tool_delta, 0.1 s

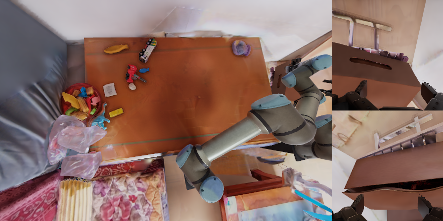R 1231 831 315, -56 69 45, -63 -1 -78, 87. L 968 810 401, 43 87 25, -11 -23 97, 87. Camera 849, 9 99 13, 100 -10 0

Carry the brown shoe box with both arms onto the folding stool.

done
